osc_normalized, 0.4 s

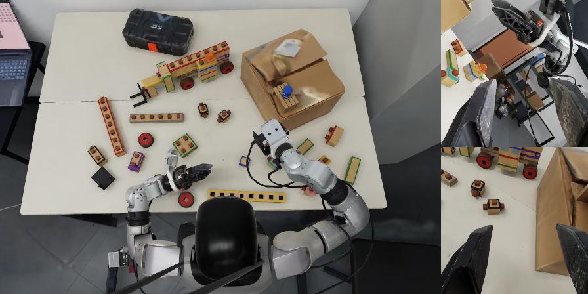R 349 -118 206, 80 37 -48, 51 -84 20, 55. L 239 44 169, 24 -94 25, -55 9 83, 46. Camera 14 3 1034, 32 0 -95, -2 -100 -1

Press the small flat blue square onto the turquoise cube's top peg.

[-0.102, 0.110, -0.231, -0.167, 0.209, 0.361, -0.36, 0.000, 0.000, 0.000, 0.000, 0.000, 0.000, -0.15]
